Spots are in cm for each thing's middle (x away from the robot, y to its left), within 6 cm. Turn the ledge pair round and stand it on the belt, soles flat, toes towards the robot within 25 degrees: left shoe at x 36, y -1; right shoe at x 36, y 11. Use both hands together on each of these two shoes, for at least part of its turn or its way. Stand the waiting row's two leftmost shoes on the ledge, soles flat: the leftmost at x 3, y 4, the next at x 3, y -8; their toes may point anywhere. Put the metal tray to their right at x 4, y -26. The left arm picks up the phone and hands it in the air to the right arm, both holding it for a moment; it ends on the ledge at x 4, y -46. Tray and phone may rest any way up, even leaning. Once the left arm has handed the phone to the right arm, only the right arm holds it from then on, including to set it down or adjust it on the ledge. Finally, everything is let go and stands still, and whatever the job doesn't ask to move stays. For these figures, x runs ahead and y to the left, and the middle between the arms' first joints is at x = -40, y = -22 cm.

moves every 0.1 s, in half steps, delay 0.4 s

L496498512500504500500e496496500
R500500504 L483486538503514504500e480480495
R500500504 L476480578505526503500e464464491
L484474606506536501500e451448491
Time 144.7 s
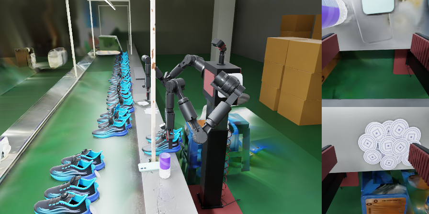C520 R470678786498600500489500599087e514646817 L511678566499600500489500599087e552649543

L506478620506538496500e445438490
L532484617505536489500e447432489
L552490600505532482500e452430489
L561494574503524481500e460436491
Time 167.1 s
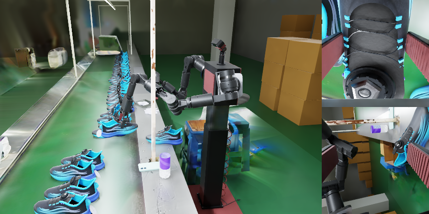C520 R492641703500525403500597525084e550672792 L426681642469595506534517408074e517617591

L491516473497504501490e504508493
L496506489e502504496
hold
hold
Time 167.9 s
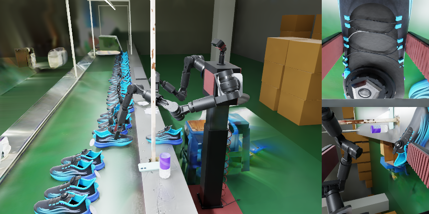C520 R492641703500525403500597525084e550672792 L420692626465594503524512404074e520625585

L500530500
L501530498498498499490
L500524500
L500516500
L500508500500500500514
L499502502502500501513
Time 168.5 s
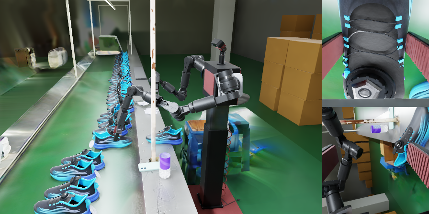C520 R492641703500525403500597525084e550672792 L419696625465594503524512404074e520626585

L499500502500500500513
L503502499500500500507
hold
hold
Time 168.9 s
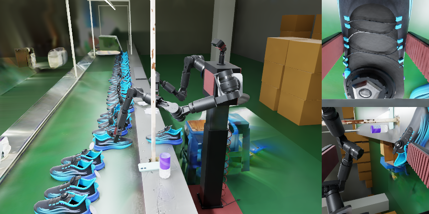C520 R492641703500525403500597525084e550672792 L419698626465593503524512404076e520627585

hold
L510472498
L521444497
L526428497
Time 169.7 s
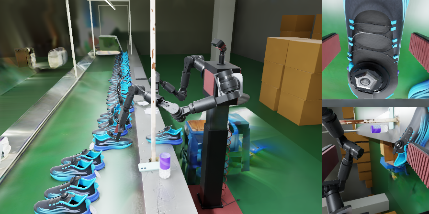C520 R492641703500525403500597525084e550672792 L422691626465594503524512404085e520627583

L504482500530418497500
L500498500535408498500
L503502504535408498500
L501502503535408498500
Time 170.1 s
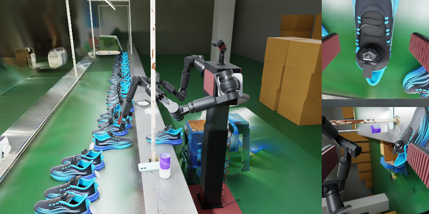C520 R492641703500525403500597525084e550672792 L427676625464593503530514406085e519625581

L501502503537408498500
L501500503538410497500
L504502502536410496500
L501500503536408496500
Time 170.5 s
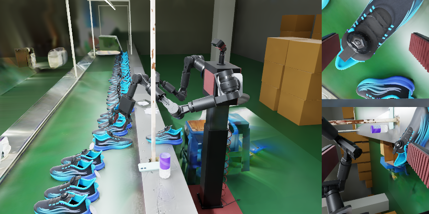C520 R492641703500525403500597525084e550672792 L427674625464593502582533453085e520626585

L500500504535408498500
L501500503535408498500
L503500504537408498500
L503500504521450499500
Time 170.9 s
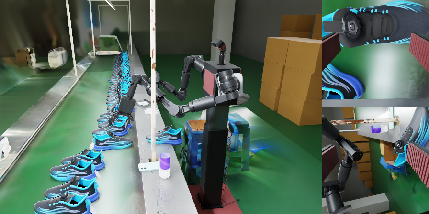C520 R492641703500525403500597525084e550672792 L427675624465594503590533527085e521629589

L501502503505492498500
hold
hold
hold
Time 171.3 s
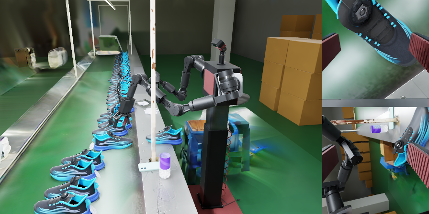C520 R492641703500525403500597525084e550672792 L427675625465593503553518583085e522631594

hold
L509504505501498498500e501500503
L532514521504492488500e499496506
L565526540508488475500e495486513
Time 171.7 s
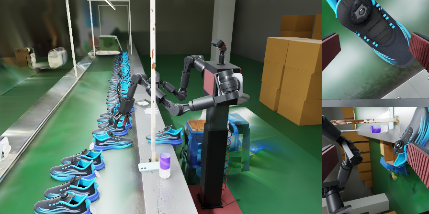C520 R492641703500525403500597525084e550672792 L428675625465594503552516584085e522631595

L595532552509484464500e493480519
L619532558507478456500e492476525
L637524558502476452500e492472529
L647510550497474449500e492470529
L648496539492474449500e494468530
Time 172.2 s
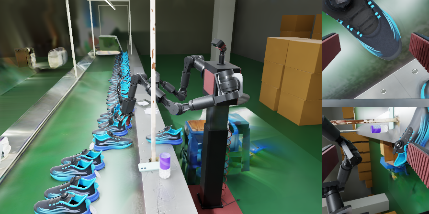C520 R492641703500525403500597525084e550672792 L437679630477597506547506588085e522629597

L640482529488478453500e494468529
L625474519485480459500e495470527
L603470510484484465500e497474523
L574472504487488473500e497478519
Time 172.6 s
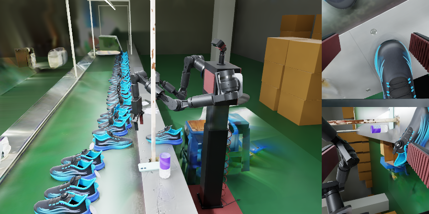C520 R492641703500525403500597525084e550672792 L466683641511599505527492596085e520624602

L544482502490494484500e498486513
L518492500496498494500e500494504
L504498500
hold
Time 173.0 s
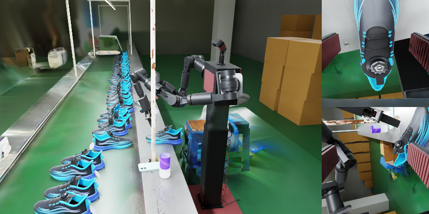C520 R492641703500525403500597525084e550672792 L491677644540592498510498600085e519619607

hold
hold
L504510500
L512522499
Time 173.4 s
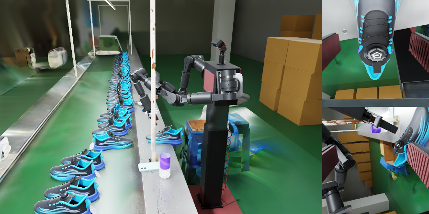C520 R492641703500525403500597525084e550672792 L493676644542591496509500600085e519618608

L514526498500502500500
L514528498
L513528500
L513528500500502500500
L516526499
L516526499e505518482
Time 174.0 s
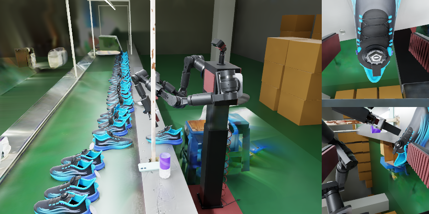C520 R492641703500525403500597525084e550672792 L496680644542591497510499600085e521622607

L513528500500502500500e503516481
L513528497
L513528497
L514528498
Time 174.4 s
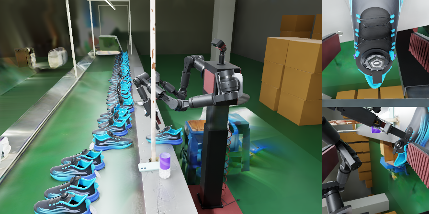C520 R492641703500525403500597525084e550672792 L499685645542590496511499599085e523626606

L514528498
L514528498
L512528499e504512484
L512528499e503510481
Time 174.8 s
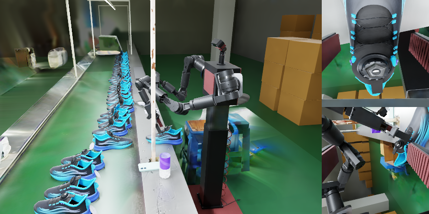C520 R492641703500525403500597525084e550672792 L502691644542590496511499599085e524630603

L508518497
L506512496
L505510498
L503506499500500500460
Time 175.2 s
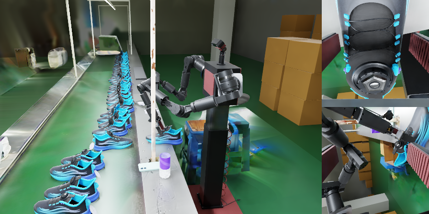C520 R492641703500525403500597525084e550672792 L504696645542590496512499599085e526634602

L500502500500500500460
L500502500500500500460
L500502500500500500460
L500502500500500500460
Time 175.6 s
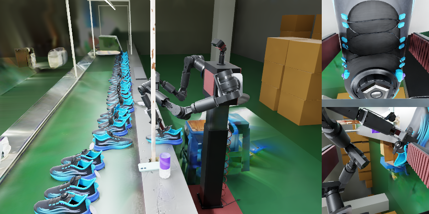C520 R492641703500525403500597525084e550672792 L505698644542591495511500599077e527635600

L500502500500500500460
L501468503
L500434500
L495432520500518500490
